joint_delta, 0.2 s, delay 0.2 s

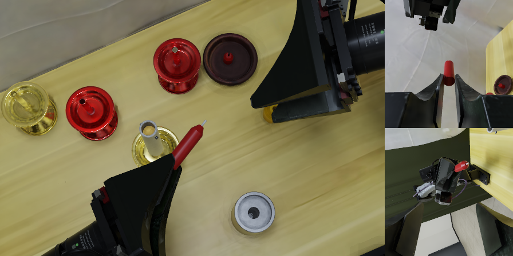R joints 6 76 83 -57 -61 46, 244 -122 358, 23 90 -37, -12 -35 -93, 74. L joints -40 69 27 57 40 56, 227 6 294, 15 -97 20, -38 -24 -89, 16. Camera 117 23 958, 22 -9 -97, -38 -92 0

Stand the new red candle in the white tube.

R506481493513474514501 L525514502630534471484
